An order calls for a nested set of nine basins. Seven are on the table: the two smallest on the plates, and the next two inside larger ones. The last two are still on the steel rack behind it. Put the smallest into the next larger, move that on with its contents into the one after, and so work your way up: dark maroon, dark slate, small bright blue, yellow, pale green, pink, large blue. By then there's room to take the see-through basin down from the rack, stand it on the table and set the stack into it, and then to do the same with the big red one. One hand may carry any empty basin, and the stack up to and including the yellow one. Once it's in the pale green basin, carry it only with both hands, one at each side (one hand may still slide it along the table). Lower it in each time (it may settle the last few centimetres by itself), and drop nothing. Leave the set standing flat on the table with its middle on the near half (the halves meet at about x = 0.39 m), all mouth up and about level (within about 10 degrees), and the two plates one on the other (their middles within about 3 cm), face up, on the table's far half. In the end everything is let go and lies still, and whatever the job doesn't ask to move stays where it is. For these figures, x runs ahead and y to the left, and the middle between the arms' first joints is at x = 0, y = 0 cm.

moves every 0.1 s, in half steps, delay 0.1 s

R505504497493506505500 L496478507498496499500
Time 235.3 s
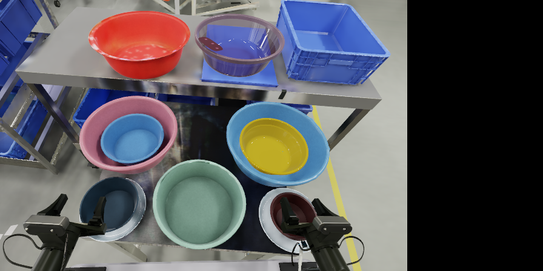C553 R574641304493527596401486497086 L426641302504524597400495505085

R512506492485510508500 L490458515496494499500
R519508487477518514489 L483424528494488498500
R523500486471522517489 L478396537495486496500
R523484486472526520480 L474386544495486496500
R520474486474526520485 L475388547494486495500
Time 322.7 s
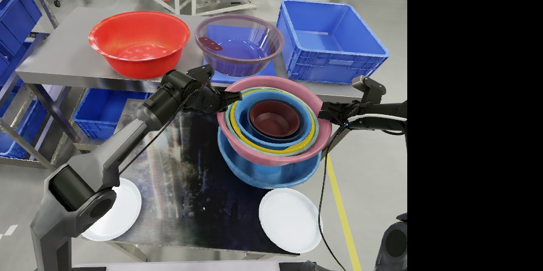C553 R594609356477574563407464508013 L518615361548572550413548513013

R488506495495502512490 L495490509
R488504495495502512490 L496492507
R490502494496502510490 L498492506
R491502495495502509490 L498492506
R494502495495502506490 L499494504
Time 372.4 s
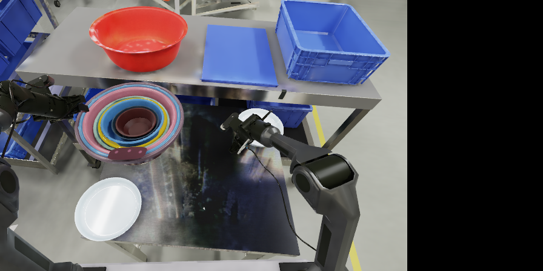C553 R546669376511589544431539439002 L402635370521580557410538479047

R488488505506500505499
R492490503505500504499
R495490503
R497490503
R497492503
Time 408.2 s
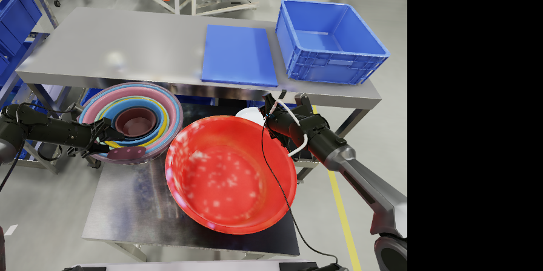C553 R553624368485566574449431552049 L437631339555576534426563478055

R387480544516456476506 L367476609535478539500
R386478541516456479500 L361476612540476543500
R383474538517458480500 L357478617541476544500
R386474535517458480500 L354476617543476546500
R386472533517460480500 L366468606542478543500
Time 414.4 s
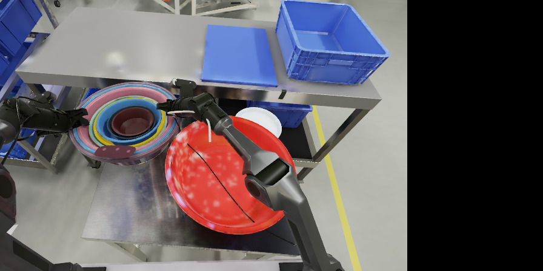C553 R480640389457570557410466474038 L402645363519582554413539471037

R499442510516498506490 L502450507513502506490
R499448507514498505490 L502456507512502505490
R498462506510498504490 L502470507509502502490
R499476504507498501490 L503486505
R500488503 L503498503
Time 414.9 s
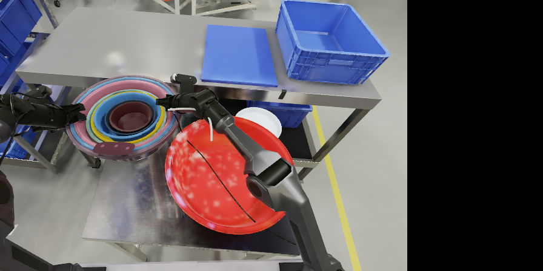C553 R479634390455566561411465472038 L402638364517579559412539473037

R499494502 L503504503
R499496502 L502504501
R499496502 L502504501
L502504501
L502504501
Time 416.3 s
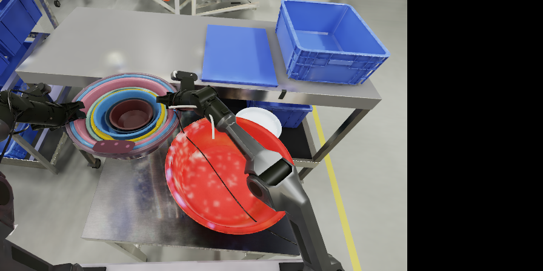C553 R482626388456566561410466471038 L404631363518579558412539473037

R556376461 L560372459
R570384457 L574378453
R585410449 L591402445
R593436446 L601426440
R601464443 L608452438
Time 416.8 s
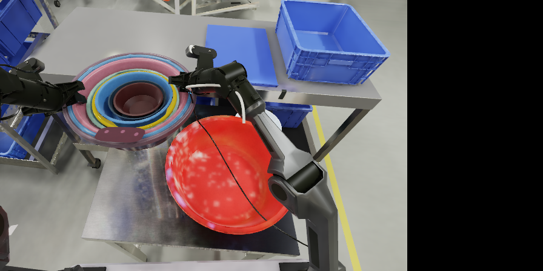C553 R497603380456565562410467470038 L420609355518578560412540474037

R603480444 L610466439497500500490
R603498447 L611482438
R603510450 L610496439
R603524450493498502490 L613508442
R603532452493500502490 L610514445496498502490
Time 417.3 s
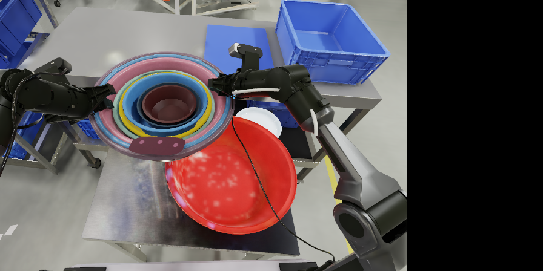C553 R525595364456564562410468470038 L448601339519578559412541475037

R603542455493500502490 L609522449
R602552457493500502490 L607530451
R601566461493500502490 L605542454499496504490
R598578464490500502490 L605550457499496504490
R579584477489500504490 L586554469500496506490
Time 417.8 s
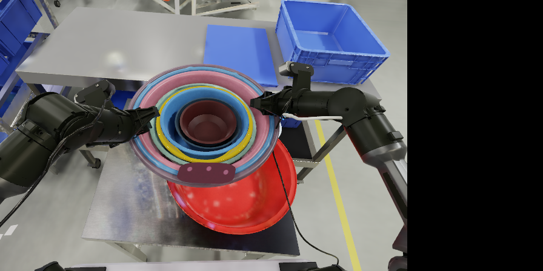C553 R549598350457563564410470469038 L472605325522579557413542475037

R562584488488500505490 L570552481502498507490
R533572505486502507490 L538540502503498508490
R514560518486502507490 L518528516505498510490
R502550525486502509490 L506518524508498509490
R497548527486500509490 L502516525508498509490
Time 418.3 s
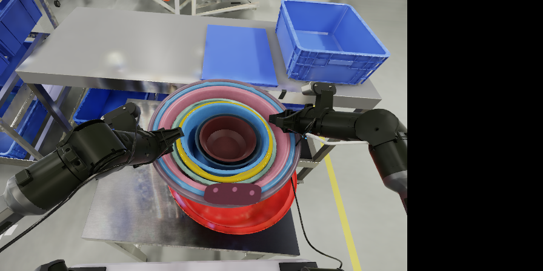C553 R556601346457563565410471469039 L479609320522580556413542474037

R497550527486500509490 L500516527508498509490
R496550526485502508490 L500516527506498511490
R496546523485502508490 L499514523505498510490
R495538514485502508490 L498508517505500507490
R496528507489500506490 L498504511505500507490
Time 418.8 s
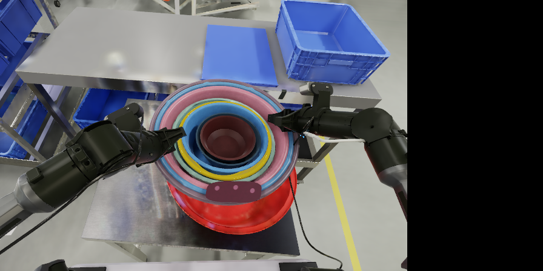C553 R556606350456564563410468470039 L479611323519580557412540473037

R496514502493500505490 L499500507
R497506497 L499496504
R498500496
R498500496
R498500496
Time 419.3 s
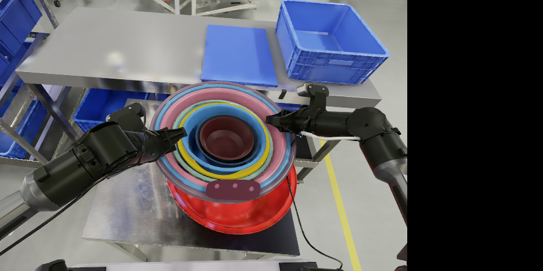C553 R556607350455565561410466471039 L479611323518579558411539475037

R498500496
R498500496
R497500497
R497498497
R497498497
R497500497
R497498497
R511512488498500499490 L514516491500500497490
R526526480498500496490 L527534481498500496490
R542556473497500495490 L545564473497500495490
R549578471498498493490 L553588470495500493490
R543590479 L548596476497500495490
R533590487 L537596482
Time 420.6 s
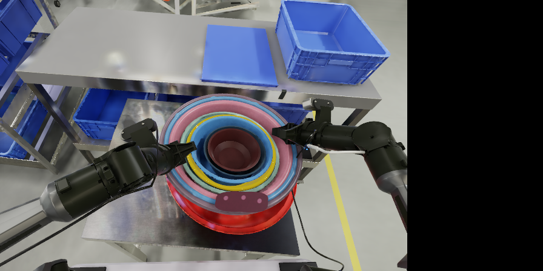C553 R564619344457568559410466473039 L486623318520580557412540475037

R519576493 L523580489
R510564498 L515570492
R502552501 L507556495
R499544502 L504548495
R496526502 L501530496
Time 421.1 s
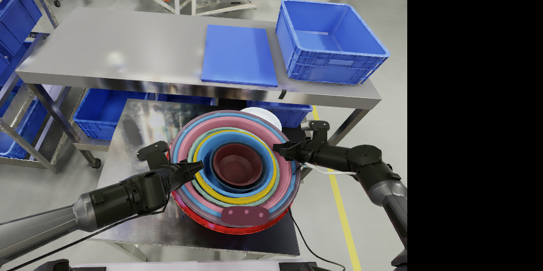C553 R567632343458567561409467474039 L489637317520579558412540476037

R496512502 L500516494
R493506502 L498508496
R494504500 L497506495
R494504500 L498506493
R494504500 L498506493
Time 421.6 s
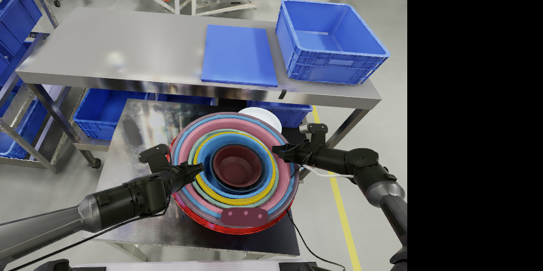C553 R567634343458567561409467473039 L490638318520579558412540475037

R494504500 L498506496
R496502499 L498504496
R496500499
R496500499
R496500499
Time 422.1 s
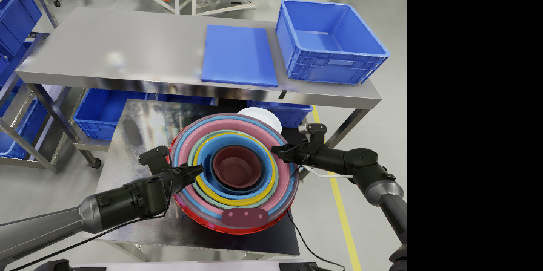C553 R567634343457567561410468472039 L490639317520579558412541474037

hold
R498500499497500500522 L497498500499500502523
R498500499497500500522 L497498500499500502523
R498500499499500502518 L497498500500500500519
R486506488492500509500 L489510501496490499500
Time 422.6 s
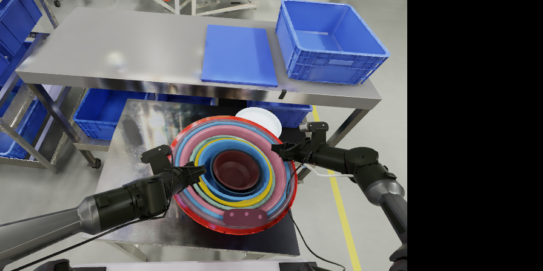C553 R568632345460566564408473471059 L491638317522578558411540480058

R486512485489500509500 L487510502494488498500
R488512487489500509500 L487510502496490499500
R489512488491500508500 L489510501496492499500
R505490491492498503500 L477490496494492500500
R520470496494498500500 L464472490495494503500
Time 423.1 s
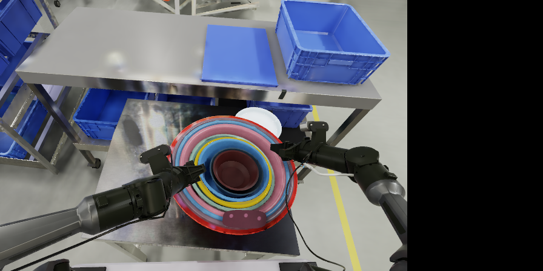C553 R567633344458567561409469472059 L491637317523578558412542477059

R542448507 L446454482496496505500
R562438515 L435440480
R565444517 L444440482
R561456516 L449448485
R540476512 L471468490
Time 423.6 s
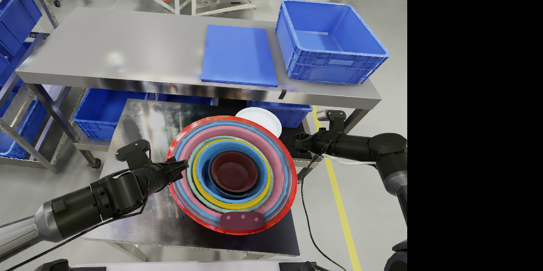C553 R576621346457568560410469470059 L478627313519580557412540473059

R522490509 L490484496
R510498506 L504494501
R509498508 L507496504
R509498508 L509496505
R509498508 L509496505
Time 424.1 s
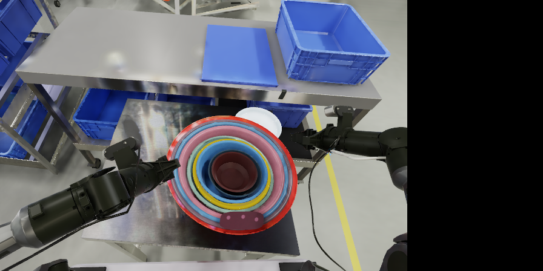C553 R578620346457568559410469470059 L476626312519580557412539473059

R506498505 L507496504
R505498504 L506500502
R503496503 L506502502
L506502502
L504502501
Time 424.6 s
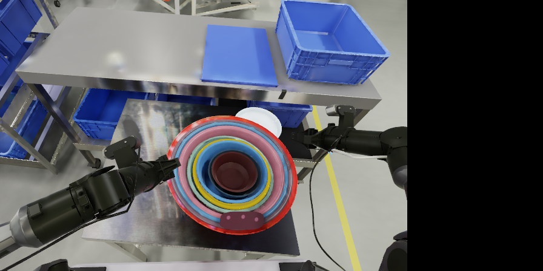C553 R579620346457568559410469471059 L476625312519580557412540474059

L504502501
hold
hold
hold
hold
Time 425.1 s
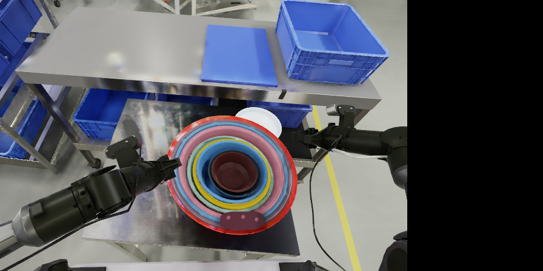C553 R579620347457568560410468471059 L476625313519580557412540474059

hold
hold
hold
hold
hold
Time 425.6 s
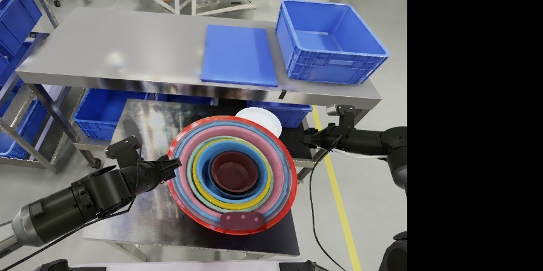C553 R579620347457568560410468471059 L476625313519580557412540474059

hold
hold
hold
hold
hold
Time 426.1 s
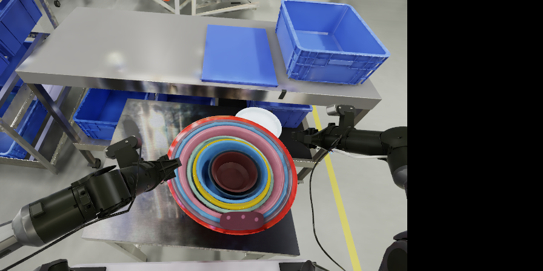C553 R579620347457568560410468471059 L476625313519580557412540474059

done
